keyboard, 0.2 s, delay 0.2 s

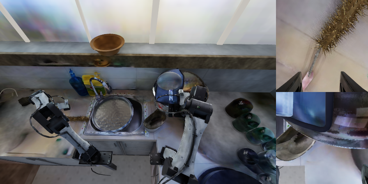R 230 573 314, -1 88 47, 100 2 -2, 98. L -586 793 394, 0 100 -1, 53 -1 -85, 46. Camera 887, 0 79 62, 100 0 0

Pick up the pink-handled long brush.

L> a5 f4 e1 x1
